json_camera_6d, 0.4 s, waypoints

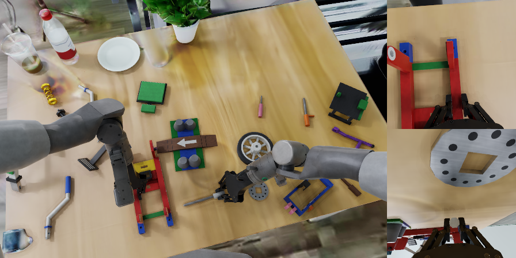R 77 186 860, -58 50 64, 26 86 -44, 14. L -165 195 862, 13 81 58, -97 23 -11, 16. Camera 878, 0 -43 -90
{"right": {"position": [0.077, 0.186, 0.860], "rotation": [0.771, 0.093, 0.630, 0.257, 0.860, -0.441], "gripper": 0.014}, "left": {"position": [-0.165, 0.195, 0.862], "rotation": [0.218, 0.544, -0.810, -0.968, 0.228, -0.107], "gripper": 0.016}}

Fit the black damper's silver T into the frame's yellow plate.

{"right": {"position": [0.077, 0.185, 0.861], "rotation": [0.771, 0.091, 0.630, 0.257, 0.860, -0.440], "gripper": 0.032}, "left": {"position": [-0.165, 0.194, 0.862], "rotation": [0.217, 0.544, -0.810, -0.968, 0.227, -0.107], "gripper": 0.034}}
